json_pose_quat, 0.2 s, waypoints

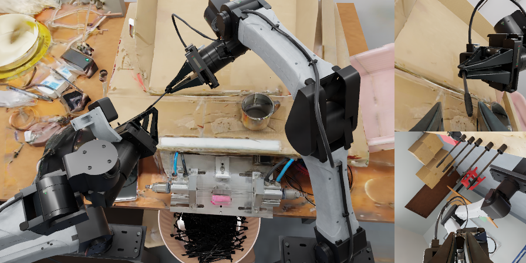R 303 99 289, -45 81 -38, -47 -57 -67, 10. L 213 140 305, 95 -25 -18, -7 -74 67, 29. Camera -81 -4 778, 48 7 -87, 7 -100 -4
{"right": {"position": [0.303, 0.099, 0.289], "rotation": [0.449, -0.824, 0.106, 0.329], "gripper": 0.010}, "left": {"position": [0.213, 0.140, 0.305], "rotation": [0.312, 0.744, 0.188, 0.561], "gripper": 0.029}}

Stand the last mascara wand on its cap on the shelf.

{"right": {"position": [0.303, 0.099, 0.288], "rotation": [0.450, -0.823, 0.107, 0.331], "gripper": 0.004}, "left": {"position": [0.217, 0.140, 0.317], "rotation": [0.312, 0.740, 0.197, 0.563], "gripper": 0.030}}
